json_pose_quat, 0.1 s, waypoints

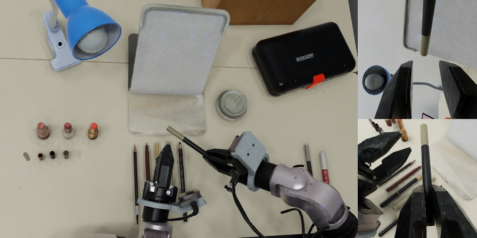R 301 -34 135, 41 70 -59, 83 -55 -7, 9. L 312 47 123, 96 -15 23, 21 -10 -97, 28. Camera 142 206 874, 29 -23 -93, -2 -97 23
{"right": {"position": [0.301, -0.034, 0.135], "rotation": [0.242, -0.790, -0.410, -0.386], "gripper": 0.009}, "left": {"position": [0.312, 0.047, 0.123], "rotation": [0.489, -0.421, 0.457, -0.612], "gripper": 0.028}}

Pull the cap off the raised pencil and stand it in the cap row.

{"right": {"rotation": [0.244, -0.790, -0.408, -0.388], "gripper": 0.000}, "left": {"position": [0.318, 0.045, 0.125], "rotation": [0.488, -0.426, 0.454, -0.612]}}
